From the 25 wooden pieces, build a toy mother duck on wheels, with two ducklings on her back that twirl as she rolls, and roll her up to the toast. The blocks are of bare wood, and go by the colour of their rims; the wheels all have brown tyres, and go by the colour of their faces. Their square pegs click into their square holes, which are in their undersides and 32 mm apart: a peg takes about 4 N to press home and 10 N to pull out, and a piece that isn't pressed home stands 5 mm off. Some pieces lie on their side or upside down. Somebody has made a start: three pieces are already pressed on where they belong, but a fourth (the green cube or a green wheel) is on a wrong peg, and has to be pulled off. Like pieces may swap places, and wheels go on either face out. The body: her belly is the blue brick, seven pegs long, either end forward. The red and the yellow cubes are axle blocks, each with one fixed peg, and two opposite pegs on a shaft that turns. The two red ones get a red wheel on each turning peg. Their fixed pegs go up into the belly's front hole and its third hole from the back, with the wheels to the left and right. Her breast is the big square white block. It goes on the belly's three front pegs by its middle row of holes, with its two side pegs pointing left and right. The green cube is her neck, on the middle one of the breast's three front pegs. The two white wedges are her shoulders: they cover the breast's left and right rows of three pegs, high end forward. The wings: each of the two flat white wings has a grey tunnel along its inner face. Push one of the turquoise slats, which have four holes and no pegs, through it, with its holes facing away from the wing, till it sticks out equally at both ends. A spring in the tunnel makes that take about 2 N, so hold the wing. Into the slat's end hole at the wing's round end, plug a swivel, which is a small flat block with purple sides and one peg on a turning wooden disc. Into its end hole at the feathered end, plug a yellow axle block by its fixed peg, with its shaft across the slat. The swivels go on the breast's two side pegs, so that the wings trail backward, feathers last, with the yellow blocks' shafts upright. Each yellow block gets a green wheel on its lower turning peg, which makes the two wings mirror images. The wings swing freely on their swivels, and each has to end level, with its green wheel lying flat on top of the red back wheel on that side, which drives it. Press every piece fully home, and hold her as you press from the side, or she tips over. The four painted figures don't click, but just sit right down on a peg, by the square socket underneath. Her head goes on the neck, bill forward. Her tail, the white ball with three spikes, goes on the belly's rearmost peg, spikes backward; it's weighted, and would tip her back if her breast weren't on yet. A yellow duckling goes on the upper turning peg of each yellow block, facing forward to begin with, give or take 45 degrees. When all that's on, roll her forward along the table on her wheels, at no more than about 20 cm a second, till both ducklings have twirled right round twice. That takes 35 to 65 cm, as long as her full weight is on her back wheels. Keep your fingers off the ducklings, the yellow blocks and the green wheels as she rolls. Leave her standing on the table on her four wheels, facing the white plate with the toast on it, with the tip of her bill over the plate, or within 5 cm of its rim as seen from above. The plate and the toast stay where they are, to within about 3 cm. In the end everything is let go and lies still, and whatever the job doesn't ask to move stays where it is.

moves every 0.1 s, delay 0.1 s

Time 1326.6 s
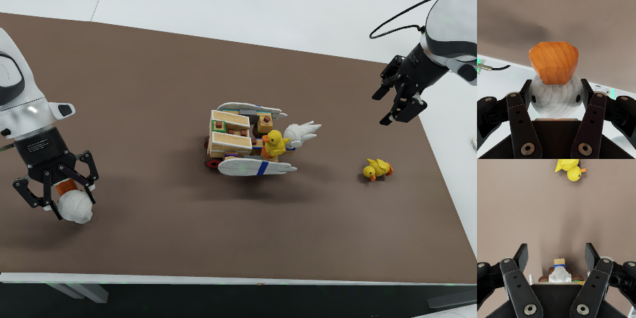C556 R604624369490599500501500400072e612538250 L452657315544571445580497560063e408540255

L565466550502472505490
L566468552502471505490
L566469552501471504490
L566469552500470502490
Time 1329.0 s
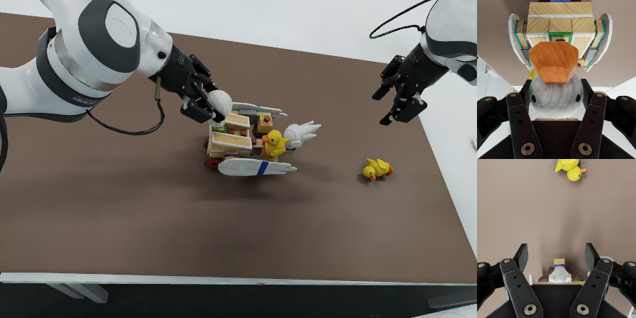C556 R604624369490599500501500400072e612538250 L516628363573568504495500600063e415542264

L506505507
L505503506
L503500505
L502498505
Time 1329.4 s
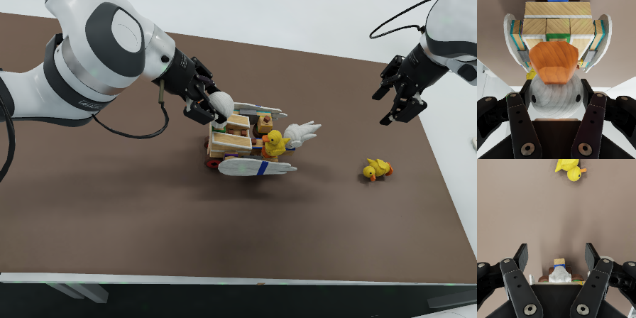C556 R604624369490599500501500400072e612538250 L517630364573568505494500600063e416542265

L501497503
L499498501
hold
hold
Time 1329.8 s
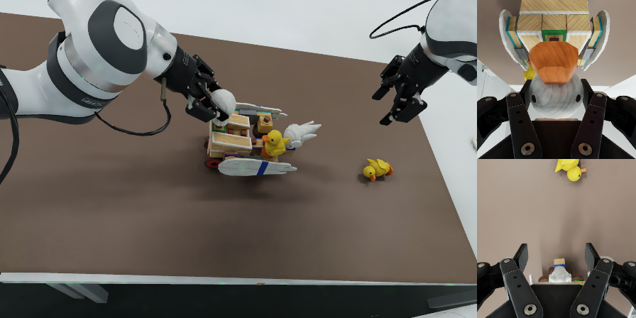C556 R604624369490599500501500400072e612538250 L518630365574568505494500600063e416543266

hold
hold
L499500498
L499500498
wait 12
L499501499
L500503498500500501490
L500504498
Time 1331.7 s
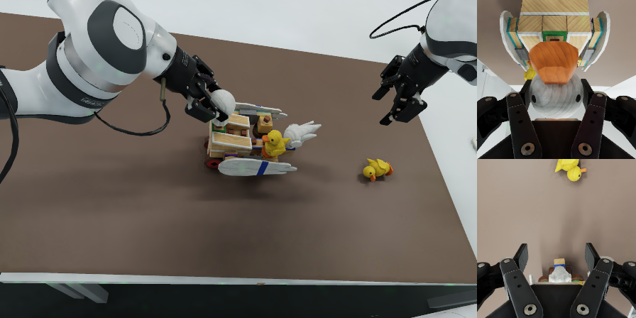C556 R604624369490599500501500400072e612538250 L518630364573568505494500600063e416543266

L501505498500500502490
L501504499
L501503500
L500502501
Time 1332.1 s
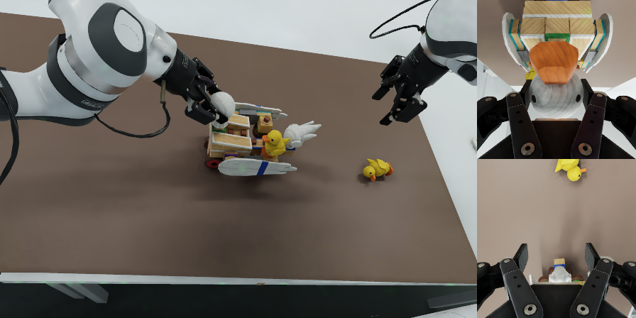C556 R604624369490599500501500400072e612538250 L518631364573568504494500600063e416543266

L500502501
L500502502
L500502502
L500502502
L500502502
L500502501
hold
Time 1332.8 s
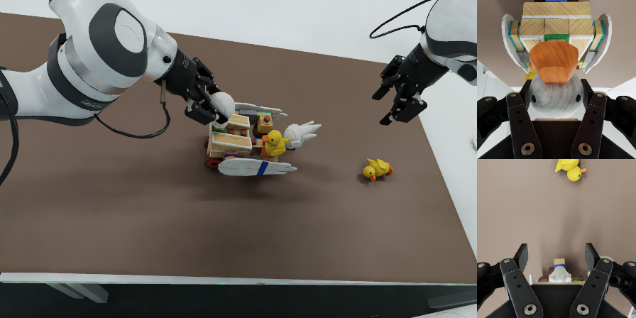C556 R604624369490599500501500400072e612538250 L518631364573569504494499600063e416543266

hold
hold
hold
hold
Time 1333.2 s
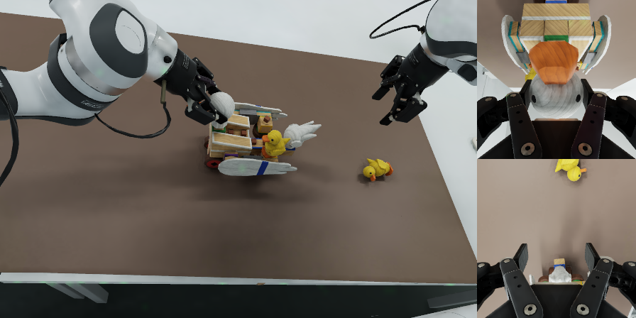C556 R604624369490599500501500400072e612538250 L517631364572569505494500600063e416543266

L502501501
L501501501
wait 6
L501499501
L501499501
L501499501
L501499501
L501499501
hold
hold
hold
hold
L500503501
L500506501
L500506501
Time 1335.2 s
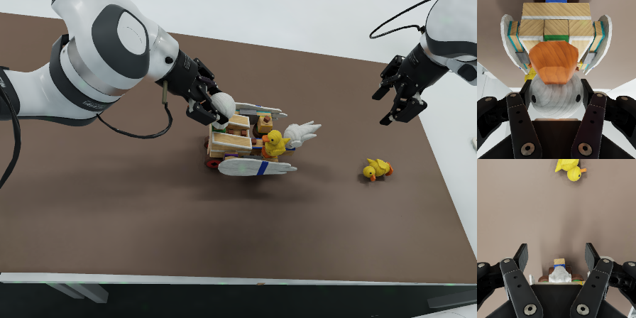C556 R604624369490599500501500400072e612538250 L518632364572569505494500600063e416543267

L500504500
L500504500
L500504500
L500504500
L500503500
L500503500
L500503500
L500503500
L500503499
L500503500
L500503499500505500490
L500503497500510500490
L501503497500508500490
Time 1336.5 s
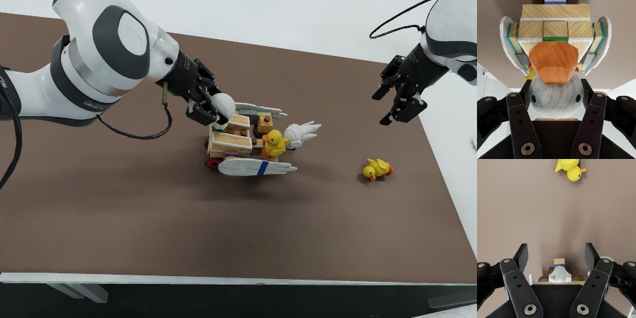C556 R604624369490599500501500400072e612538250 L518632364572569503496499600063e416543267

L501503497499503500490
L501503499499495500490
L500503501499489501490
L499503502499487500490
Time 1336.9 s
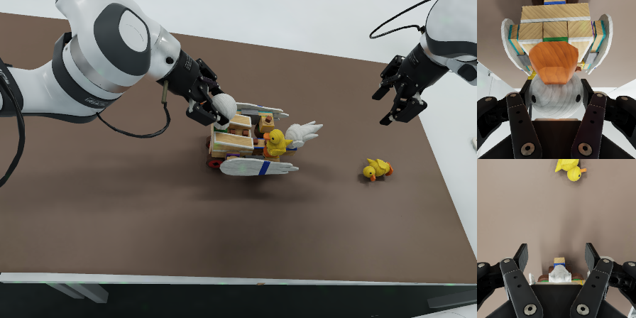C556 R604624369490599500501500400072e612538250 L519632365573569503497499600063e416543268

L497503502499488500490
L493504499498496500490
L488504499498502500490
L487503498498508500490
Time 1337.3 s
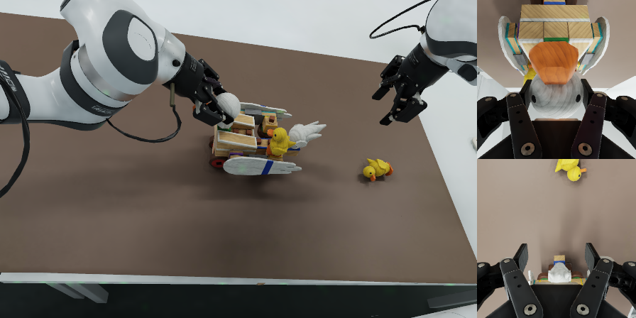C556 R604624369490599500501500400072e612538250 L521632365572569507492498600063e417543268

L486503497499512500490
L488502498499508500490
L492497497499503500490
L496495497499495500490
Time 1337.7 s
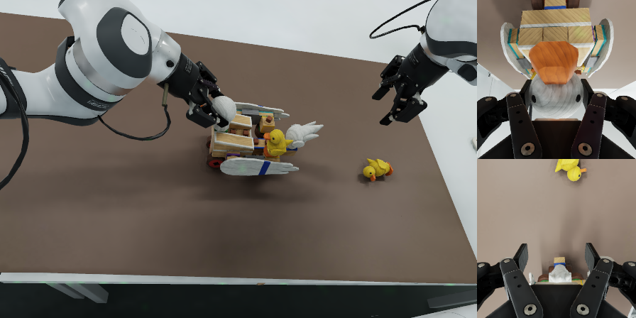C556 R604624369490599500501500400072e612538250 L519634364573569501499499600063e416544270

L497495497499488501490
L497495498499489501490
L497495498500492500490
L493494498500497500490
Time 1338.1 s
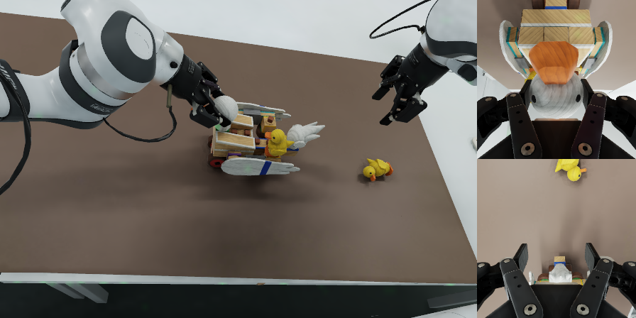C556 R604624369490599500501500400072e612538250 L520634365572569505494499600063e417544269

L491494498499500500490
L491494498
L491494498
L491494498
L491494498
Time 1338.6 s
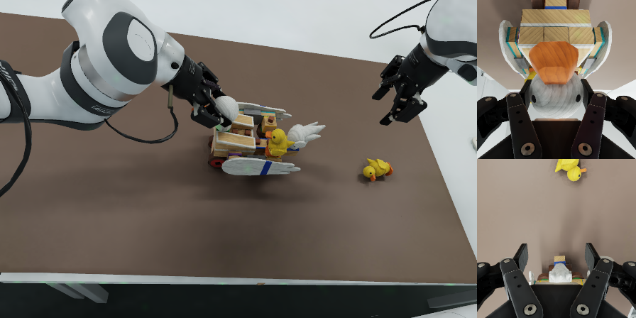C556 R604624369490599500501500400072e612538250 L520634365572569505494499600063e417544269

L492494498
L493494498
L495494497
L497495497
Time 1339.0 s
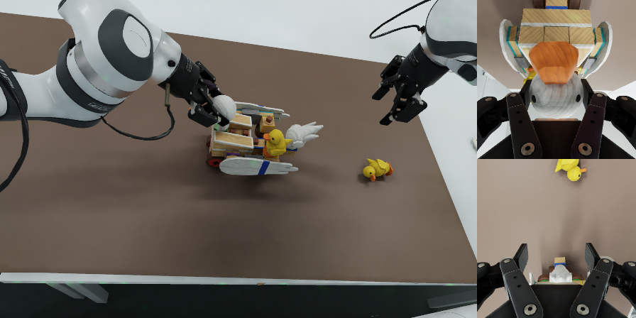C556 R604624369490599500501500400072e612538250 L518634365572569504494500600063e416543269

L499495496
L501495497
L502496497
L503497498
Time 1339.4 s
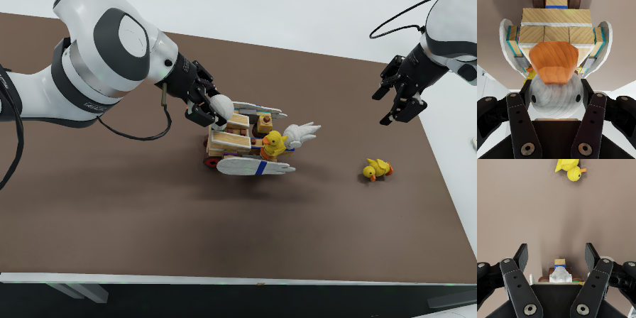C556 R604624369490599500501500400072e612538250 L517633364572569505494499600063e416543268

L502499499
L503502499
L502504499
L501505500
